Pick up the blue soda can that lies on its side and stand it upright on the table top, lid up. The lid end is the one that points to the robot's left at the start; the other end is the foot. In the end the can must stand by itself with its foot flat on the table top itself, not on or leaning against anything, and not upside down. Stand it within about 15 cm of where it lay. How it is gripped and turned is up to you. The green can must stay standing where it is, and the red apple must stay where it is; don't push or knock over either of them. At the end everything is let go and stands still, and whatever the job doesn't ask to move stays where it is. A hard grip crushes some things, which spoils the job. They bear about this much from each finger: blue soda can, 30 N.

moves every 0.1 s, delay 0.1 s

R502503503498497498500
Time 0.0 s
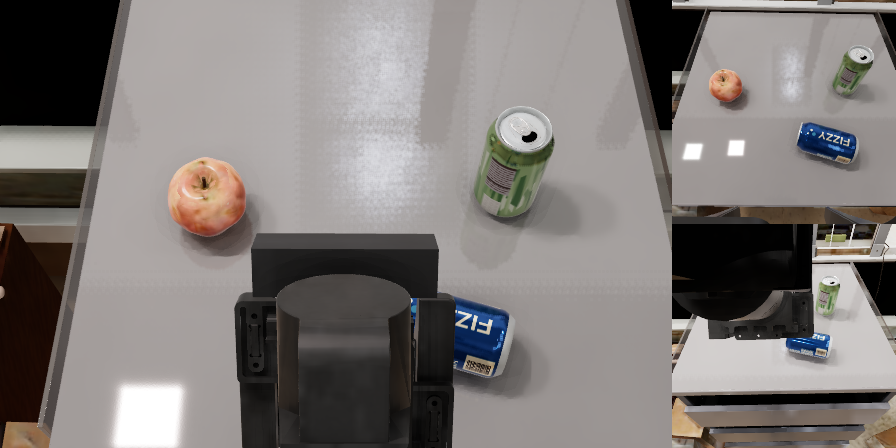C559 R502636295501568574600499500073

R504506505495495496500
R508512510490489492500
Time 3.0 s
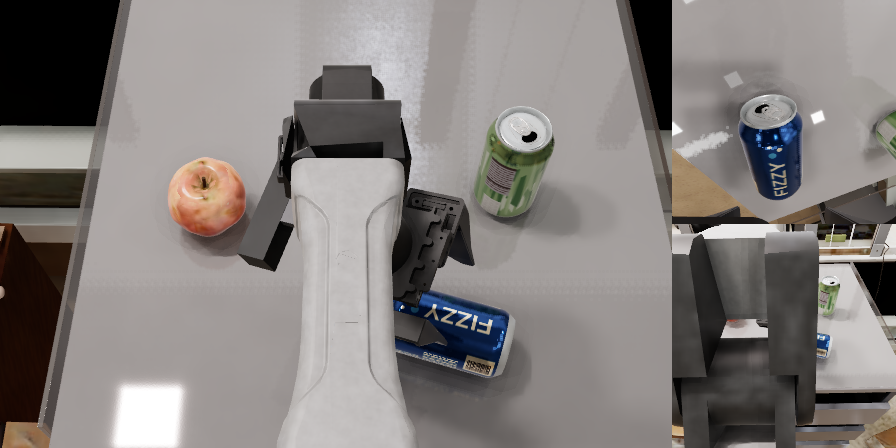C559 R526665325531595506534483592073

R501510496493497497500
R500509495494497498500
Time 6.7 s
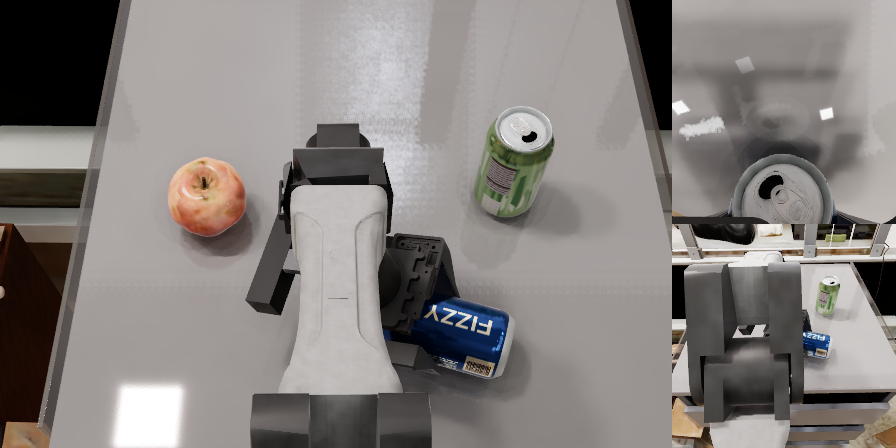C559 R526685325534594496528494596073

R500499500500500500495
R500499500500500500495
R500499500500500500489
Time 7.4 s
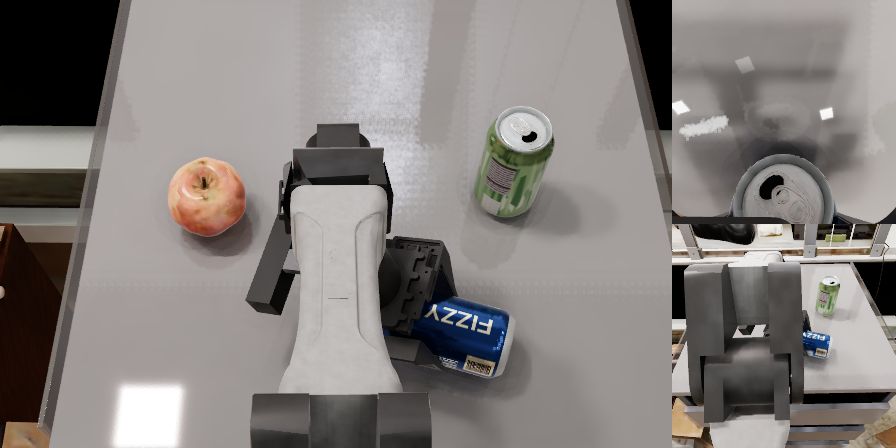C559 R526685325534594496528494596064

R500499500500500500495
R498494501503502503495
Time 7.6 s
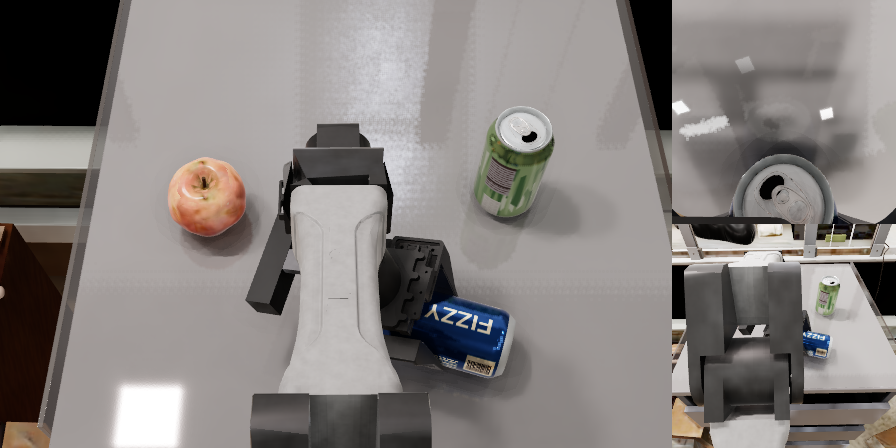C559 R526685325534594496528494596063

R496490503505504505505
R495482504511507510500
R493474506516510515500
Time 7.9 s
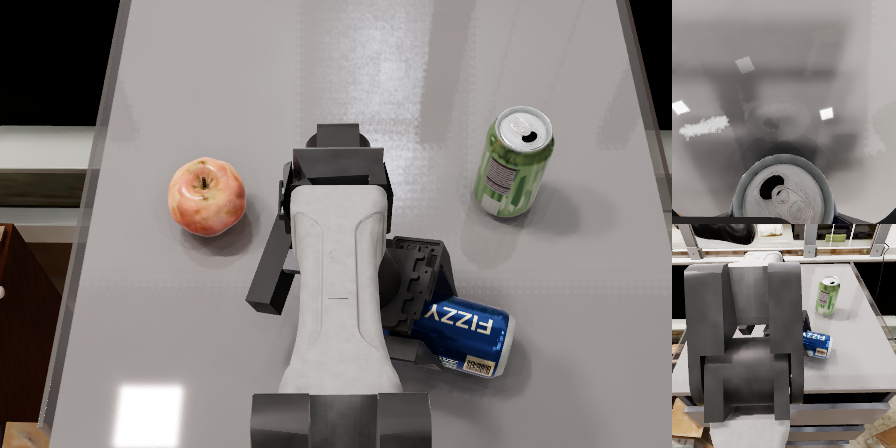C559 R526685325534594496529493596063

R492468508520513519500
R494463510523515520500
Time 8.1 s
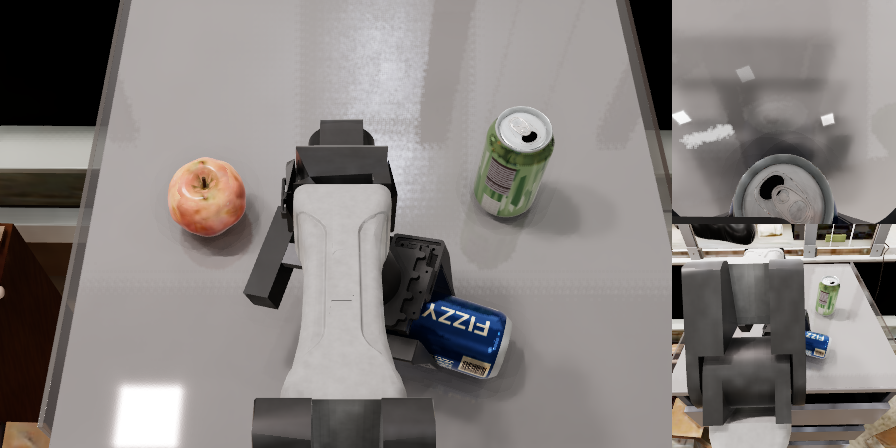C559 R525683325528596499532491594063

R496465510524515520500
R495470509523515519500
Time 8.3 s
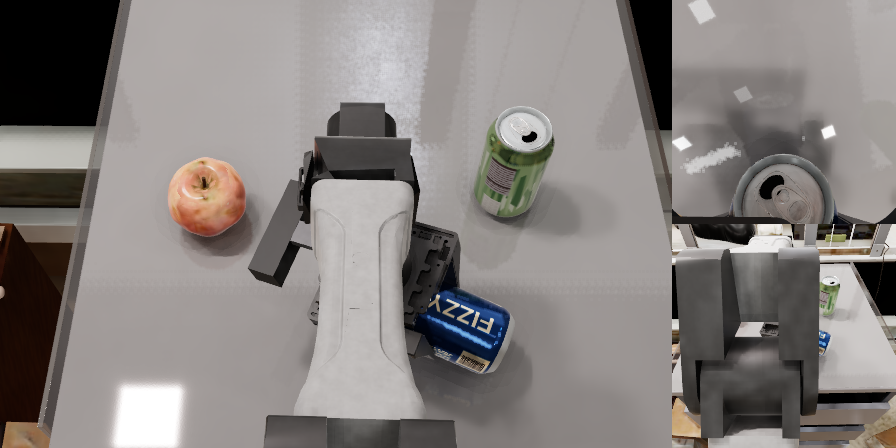C559 R525678327518598509542484590063

R494475508523514520500
R494476510523514520500
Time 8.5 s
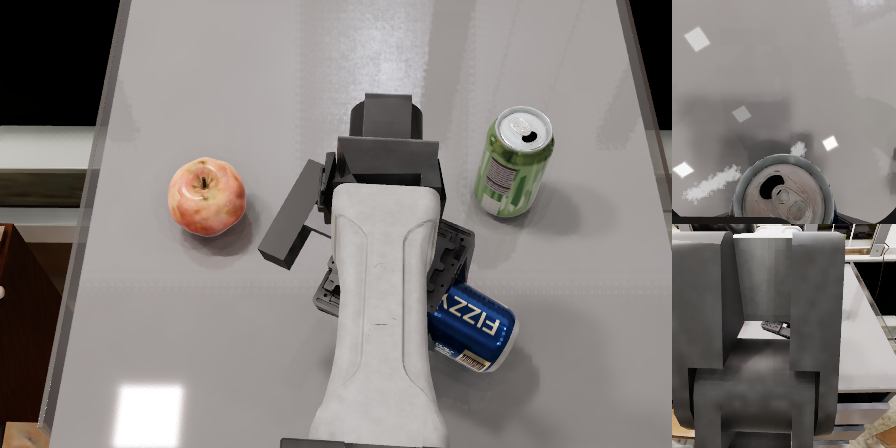C559 R525677326512598514547482586063

R494476511524514520500
R495473513525514519500
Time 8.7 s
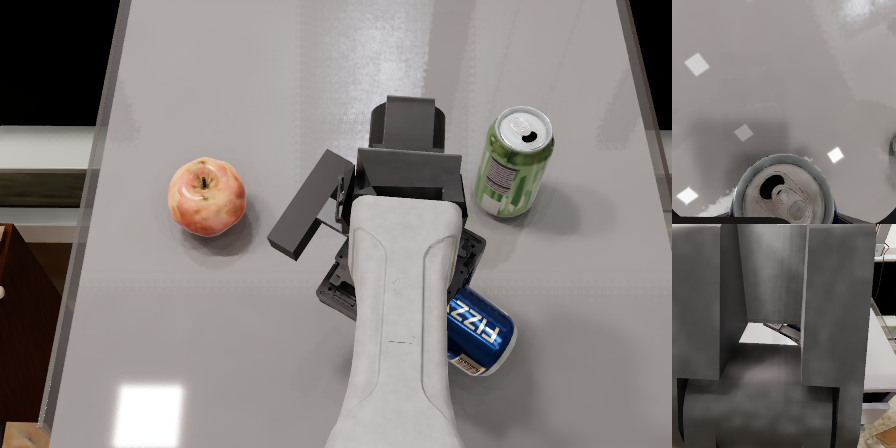C559 R524676326505598521554480581063

R495471514526514519500
R495470514526514519500
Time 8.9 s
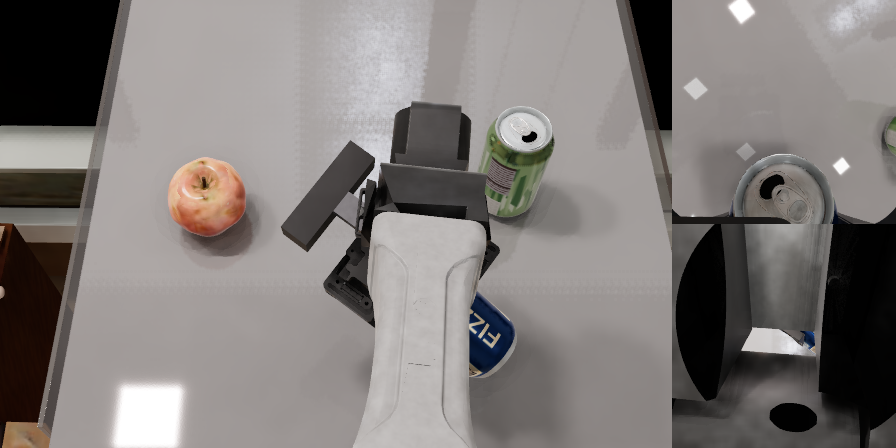C559 R524674326498595531563477574063

R496470515526514519500
R496470515526514519500
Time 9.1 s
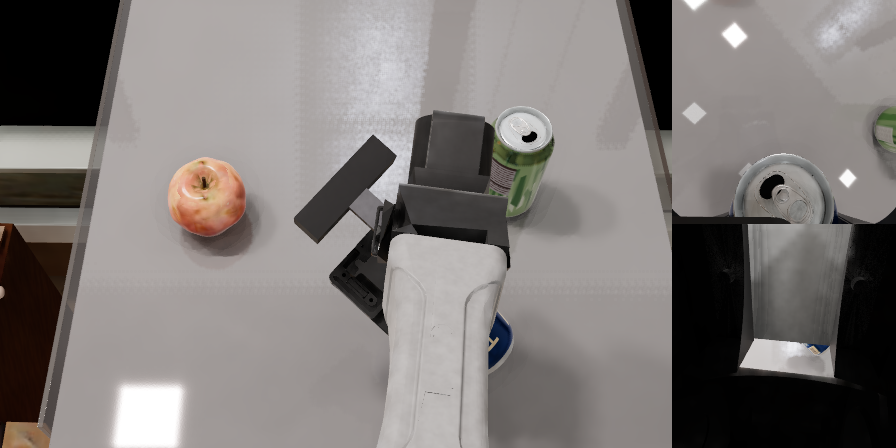C559 R524672326492591540570476567063

R497471515526514519500
R497471515526514519500
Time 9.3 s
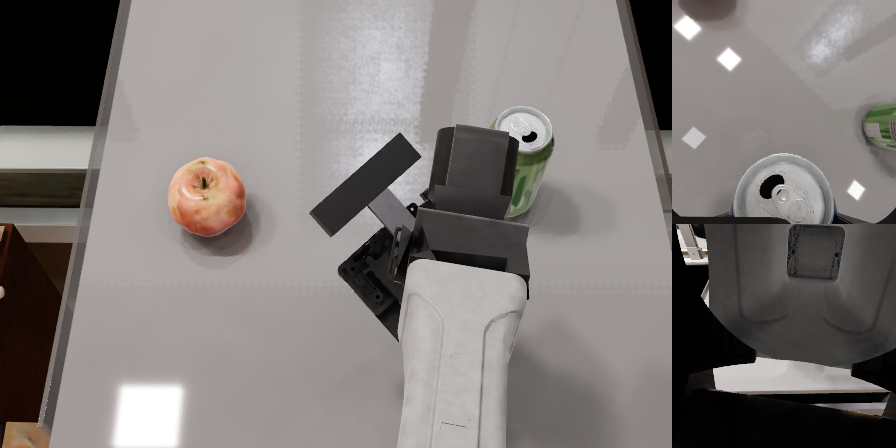C559 R524672327489588546575477562063

R497470515526514519500
R498469515526513519500
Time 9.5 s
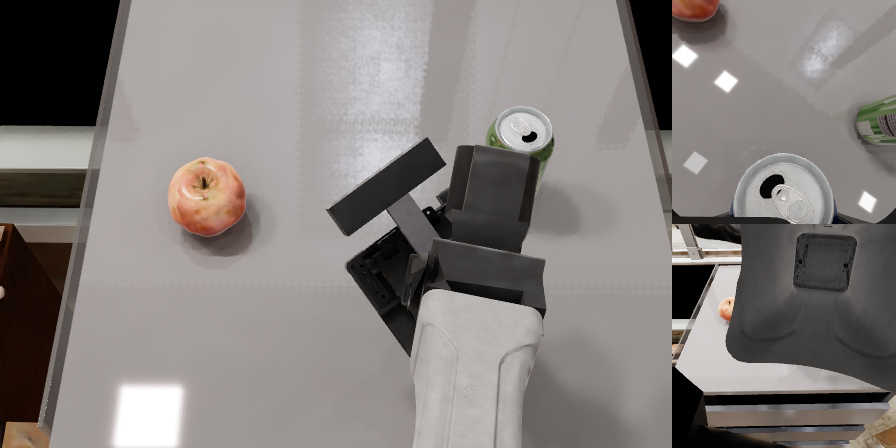C559 R524671327485581557583479552063

R498469514527513519500
R499468514527513519500
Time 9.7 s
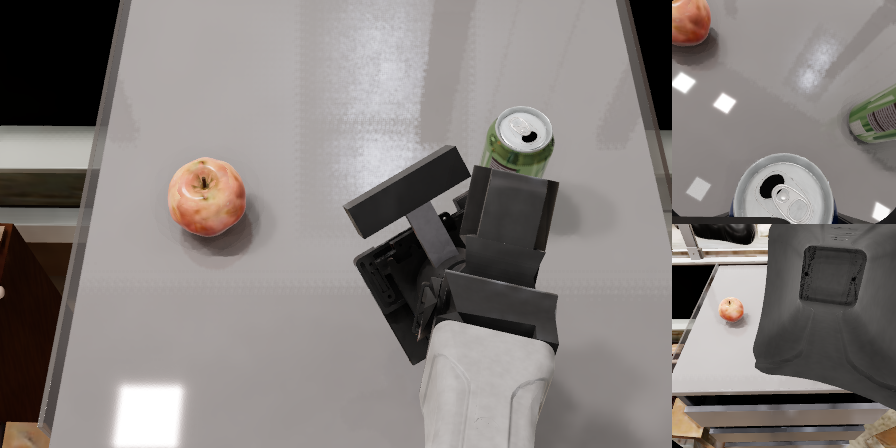C559 R524670327483576563587481546063

R499468514527513518500
R500467515527513518500
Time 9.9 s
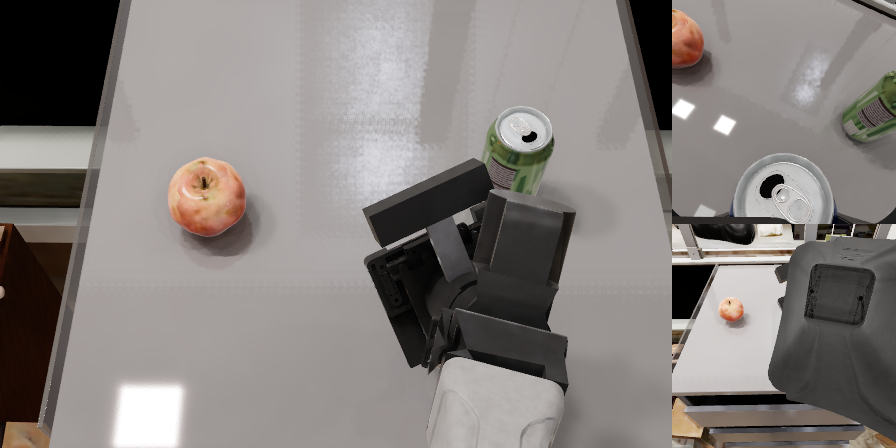C559 R524670327482569570591485538063

R500470513528512518500
R501472511528512518500
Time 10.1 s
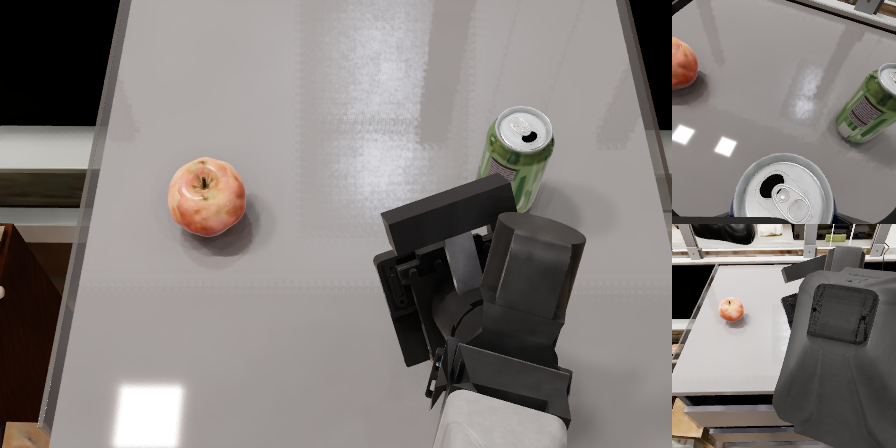C559 R524670328482561577595489530063

R501480508525511515500
R501484508523509512500
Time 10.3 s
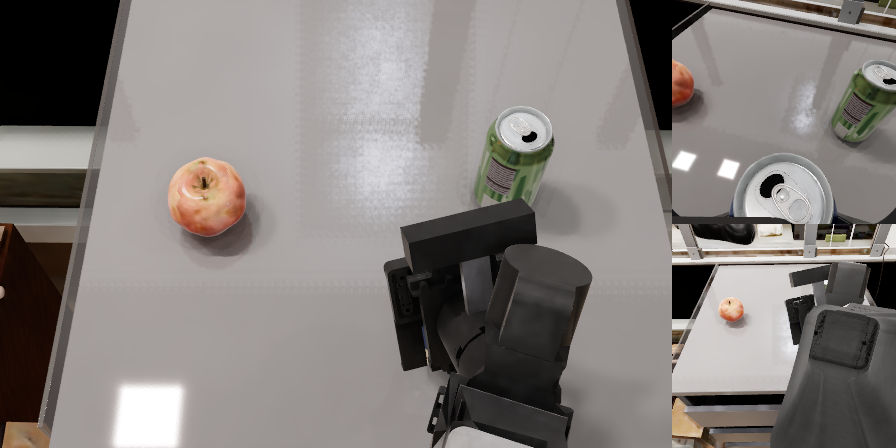C559 R524671327483553583597495523063

R500480509519505508500
R501481509515503505500
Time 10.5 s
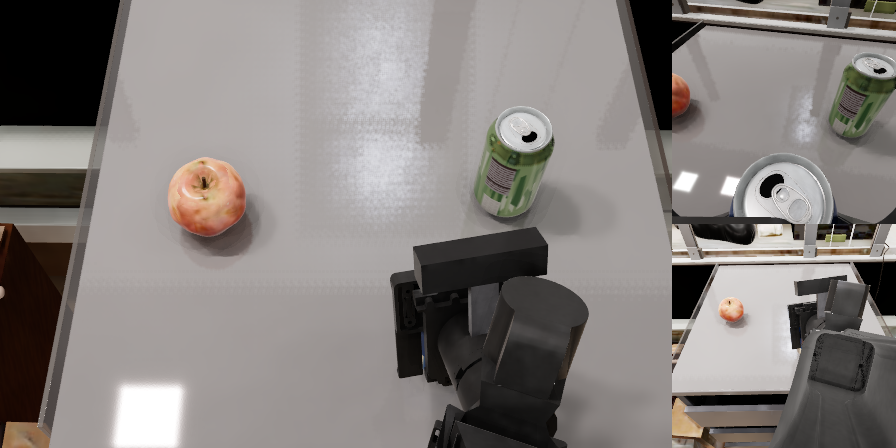C559 R524673327484547587598500518063

R502483508512501502500
R501492504509500501500
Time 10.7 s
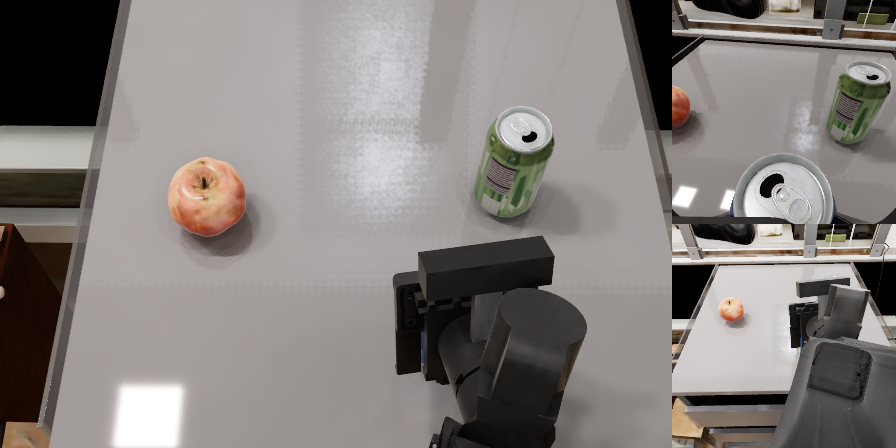C559 R524672328485541590599500516063

R500500500505500502500
R500502499503500502500
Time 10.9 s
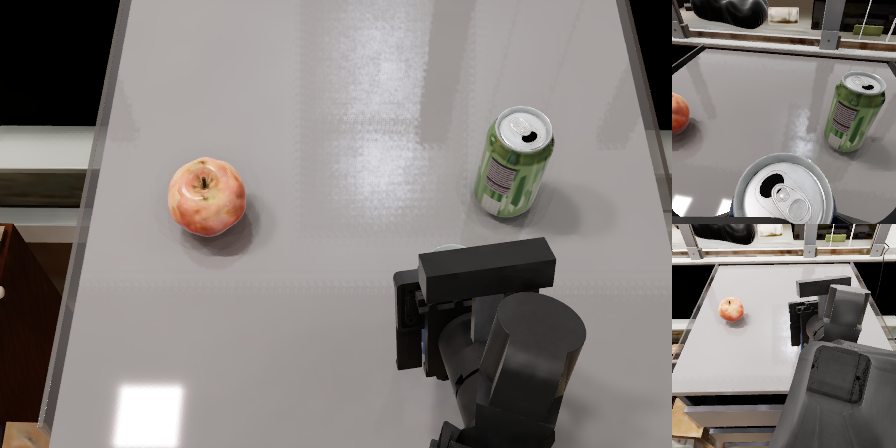C559 R524671329486538591599499516063

R500503499503500502500
R500504498503500502500
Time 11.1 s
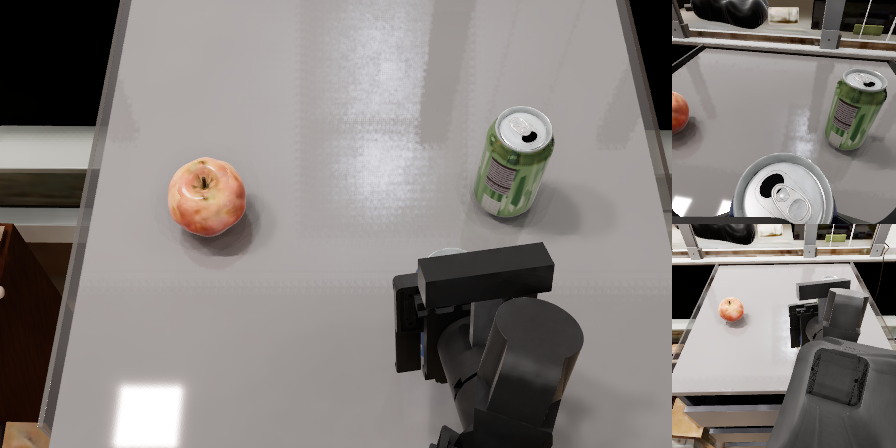C559 R524672329486538592599499516063

R500505498503500502500
R500503498
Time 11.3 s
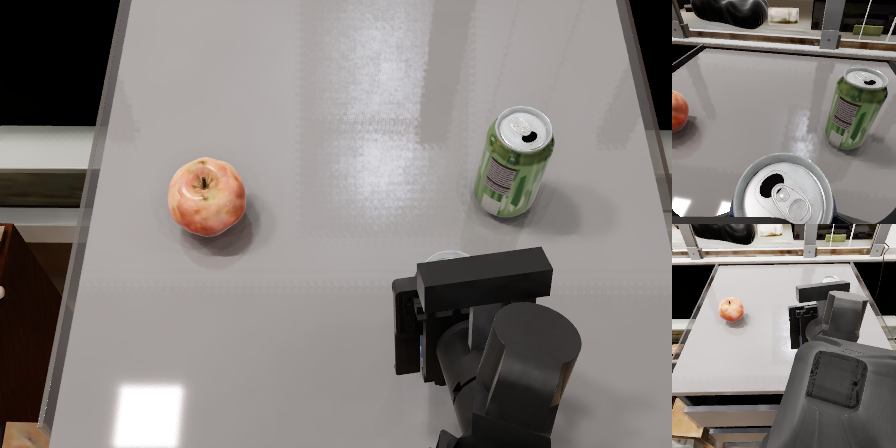C559 R523674329486537592599499516063

hold
R501496500502499502500
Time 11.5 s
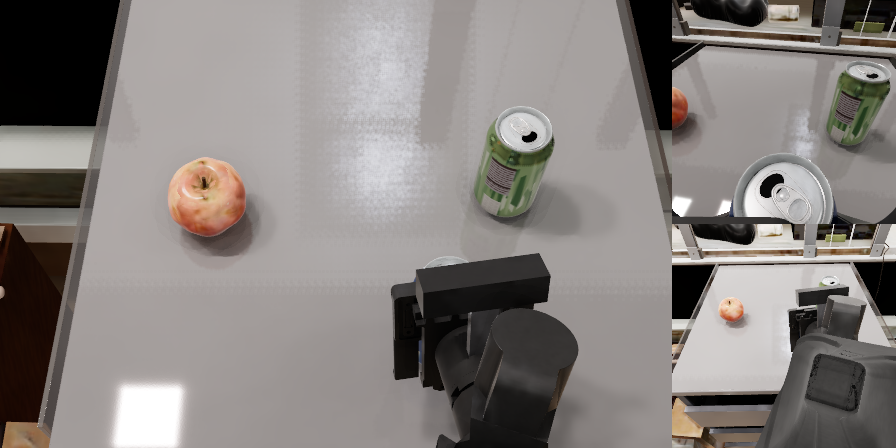C559 R523675328486537592599499516063

R501495500
R501496500
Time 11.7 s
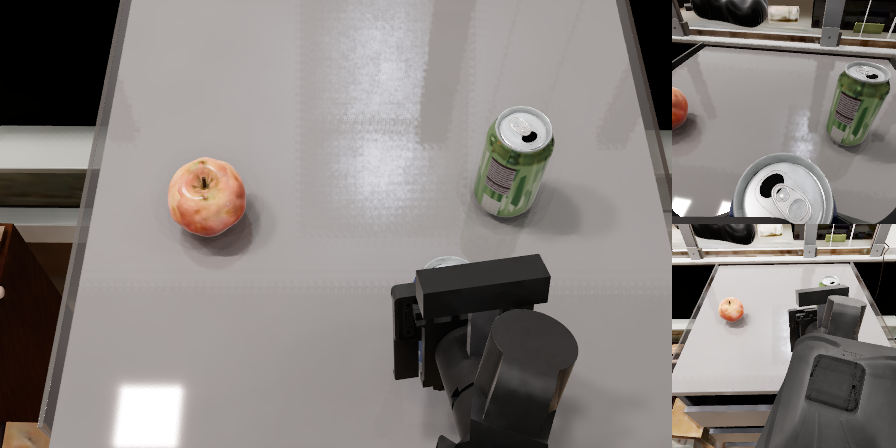C559 R524674328485537592599499516063

R500496500
R499497500
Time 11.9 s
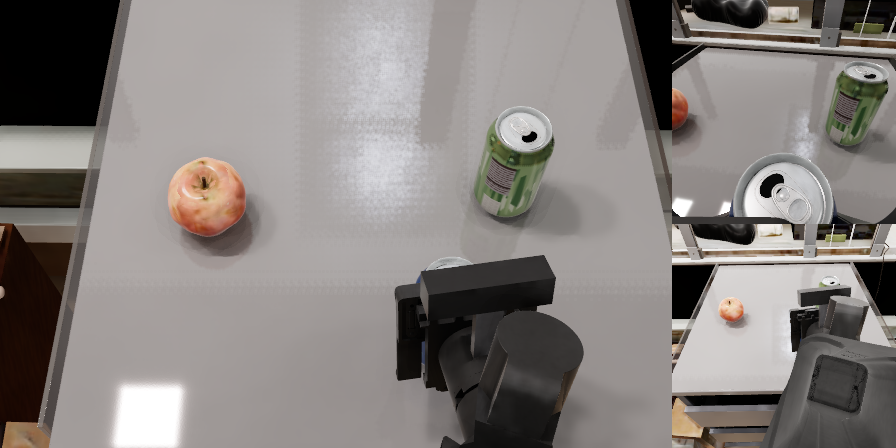C559 R524674328485536592599500516063

R499498500
hold
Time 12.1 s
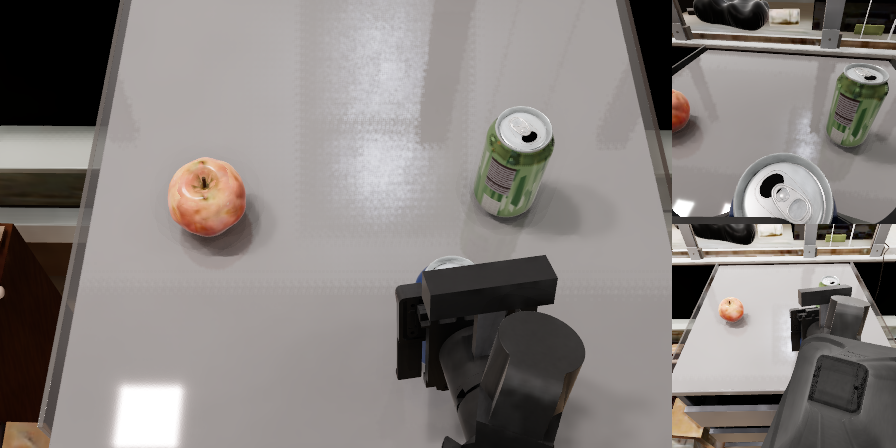C559 R524674328484536592599501517063

hold
hold
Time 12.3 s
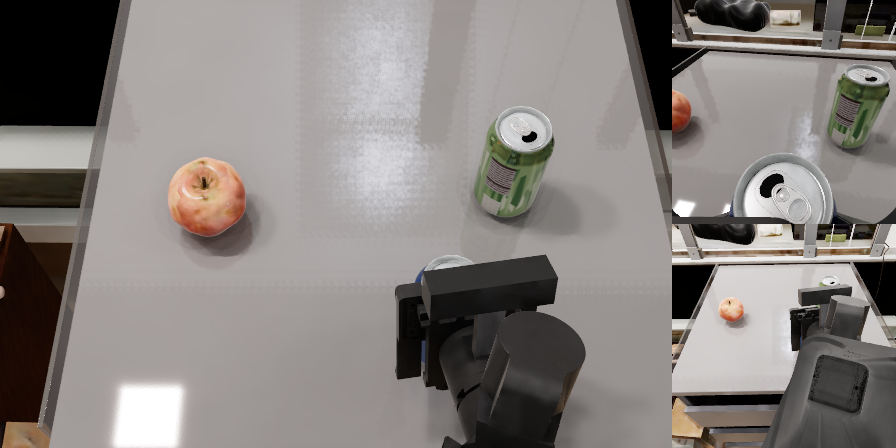C559 R524674328484535592599501517063

hold
R500503500
R500506500
R500508500
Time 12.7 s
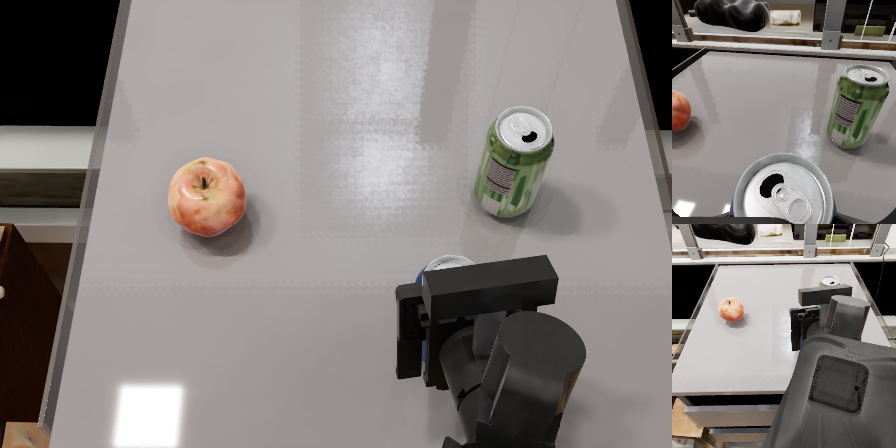C559 R524674328484535592599501517063

R500511500
R500510499499501500514
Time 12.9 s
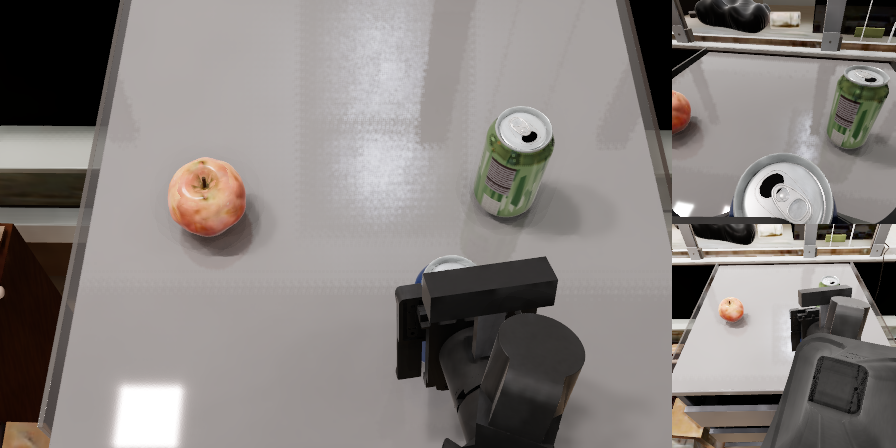C559 R524674329484535592599501517063

R500507499499501500511
R500504500500501500509
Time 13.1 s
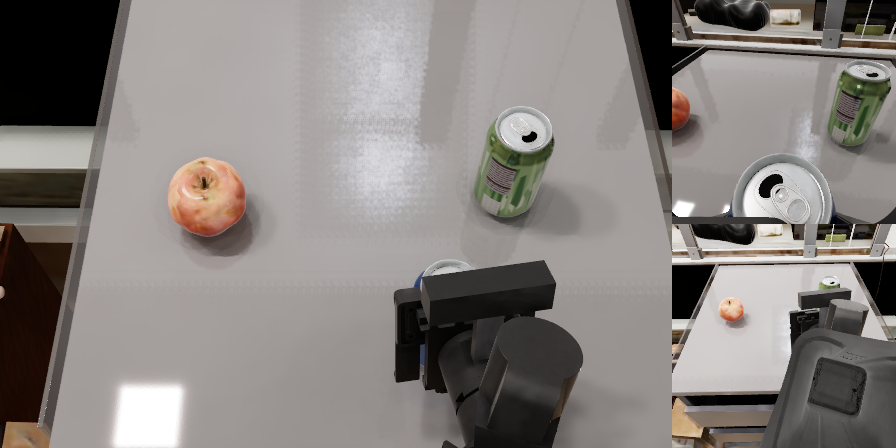C559 R524675328484535592599501517070

R501503501
R501504500
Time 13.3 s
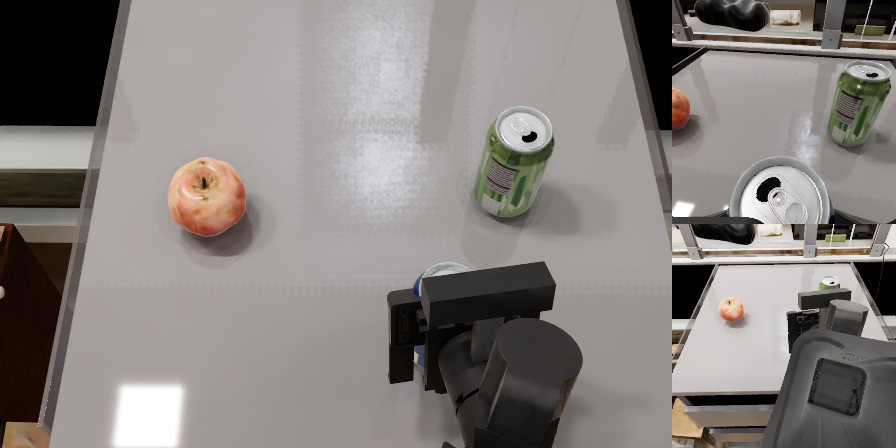C559 R524675329484534593599501517075

R500505499
R501502492
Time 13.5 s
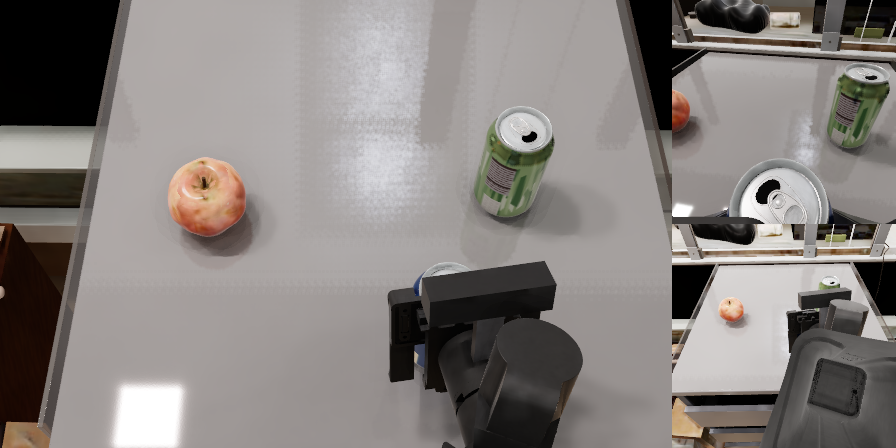C559 R524675329484534593599501517075

R501499485
R503487474
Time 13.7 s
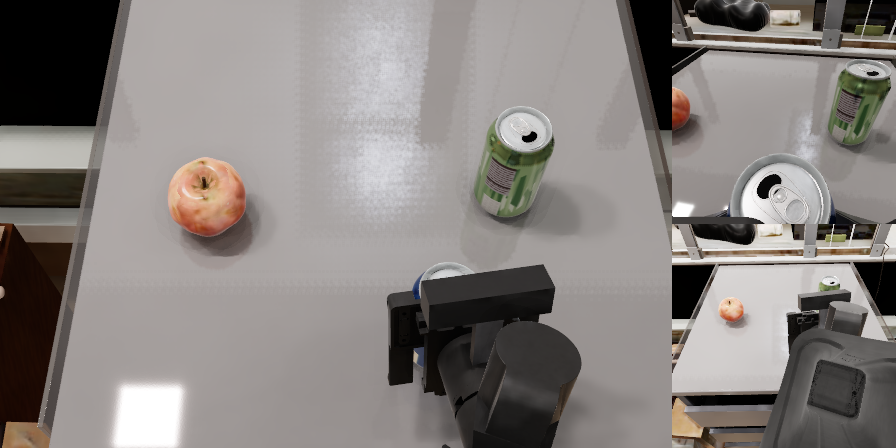C559 R523677327484535592599501516075

R504472466
R506450468503499498500
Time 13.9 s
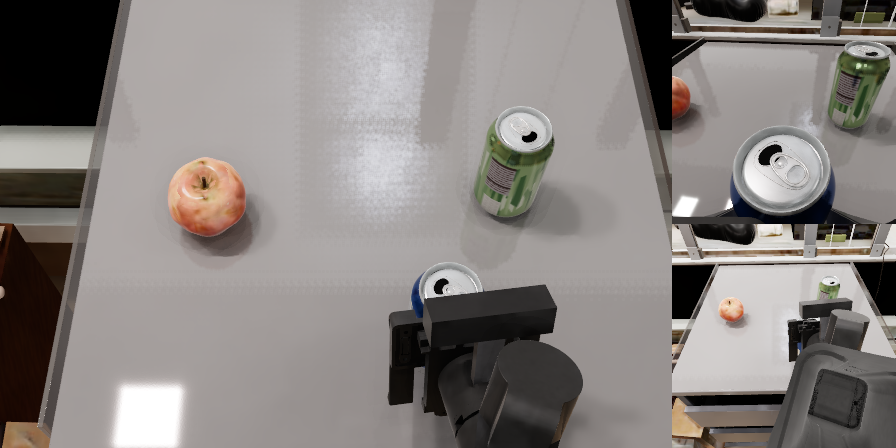C559 R524678323485538592599503515075

R505440471503498498500
R501458481501497498500
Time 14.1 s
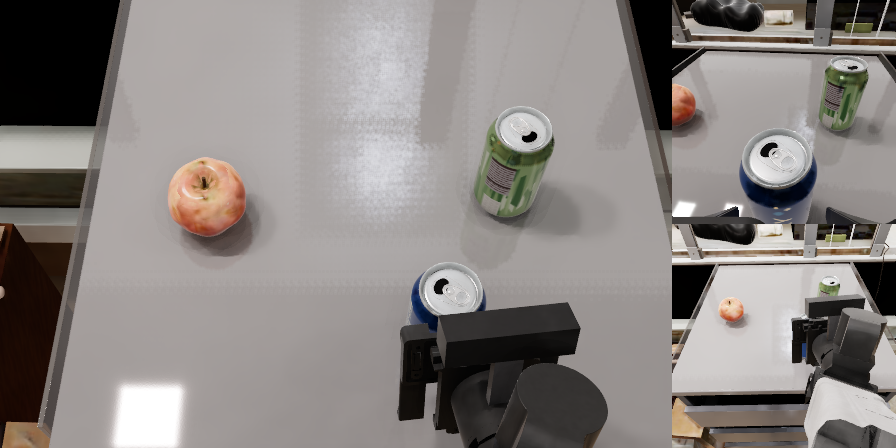C559 R526669318487534593599502513075

R497480488498496500500
R495497495496496500500
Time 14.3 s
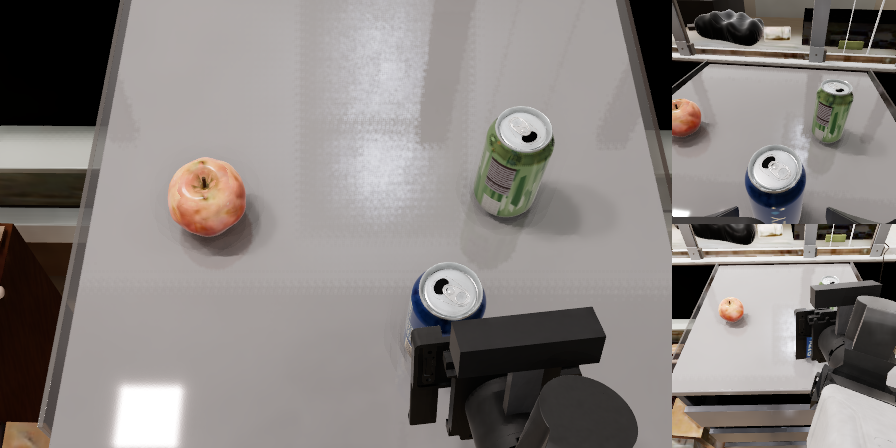C559 R527662315487532594599500513075

R496501497496497500500
R498497499
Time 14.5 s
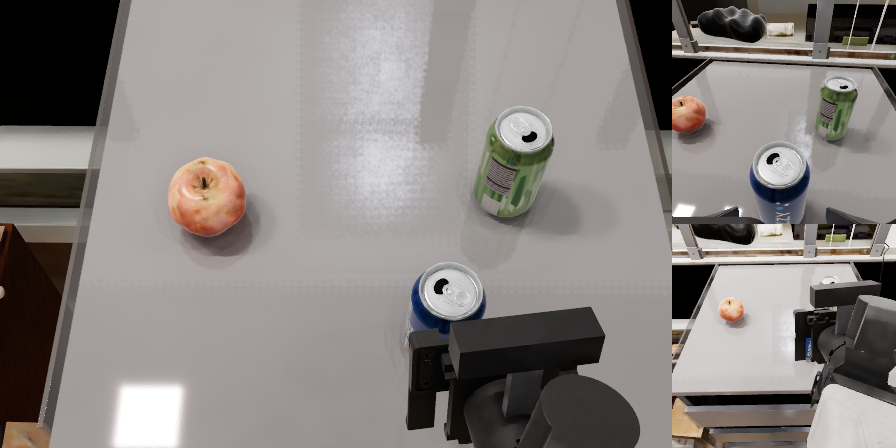C559 R526663314486535593599502514075

R499494501
R500492502
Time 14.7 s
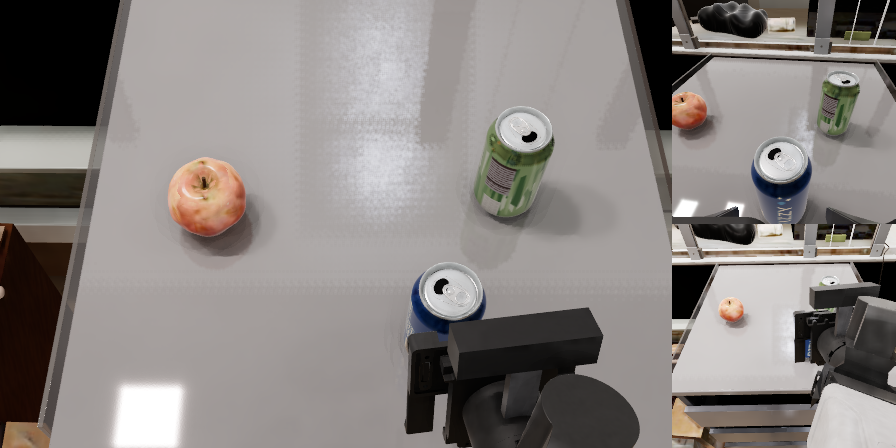C559 R526663314485536592599502515075

R500492502
R500494501
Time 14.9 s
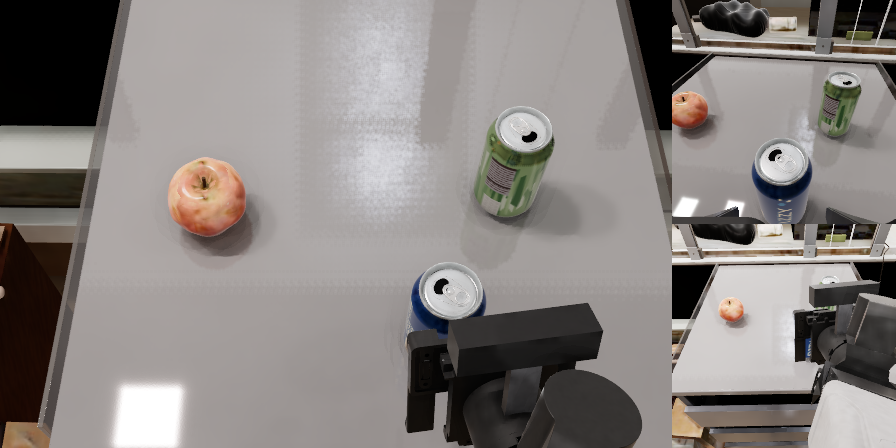C559 R526662314485536592599501516075

R499497500
R500497500
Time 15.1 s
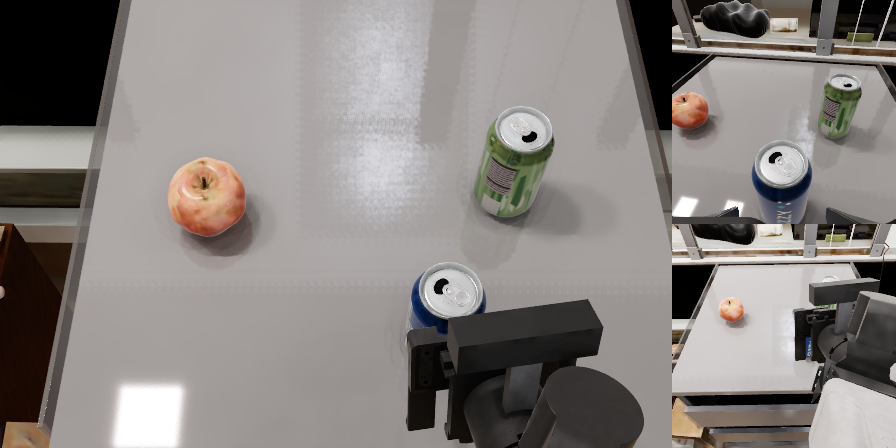C559 R526662314484536592599501516075

R500497500
R500497500
R500497500
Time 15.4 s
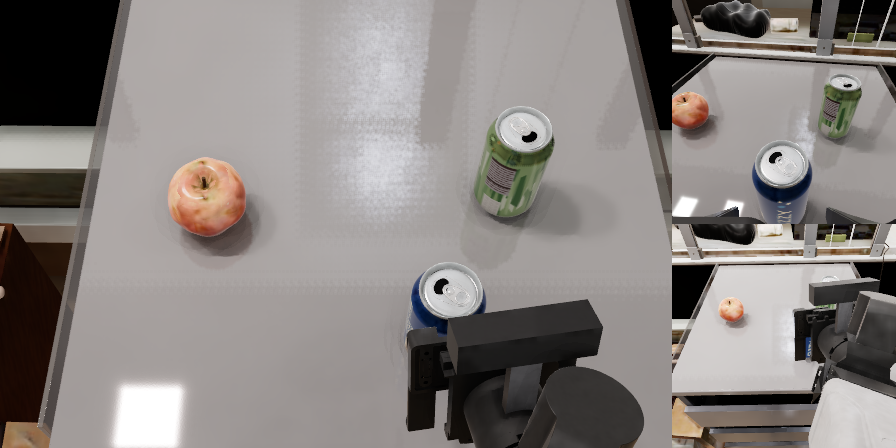C559 R526662314485536592599501516075

hold
hold
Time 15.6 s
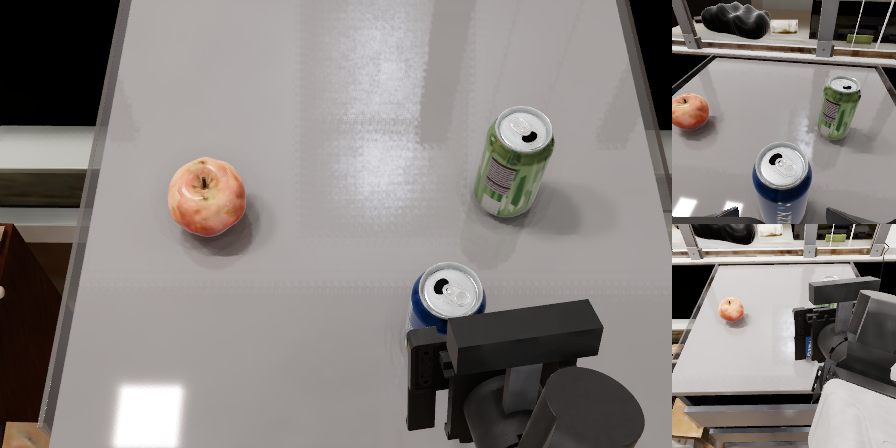C559 R526661314485535592599501516075

hold
hold
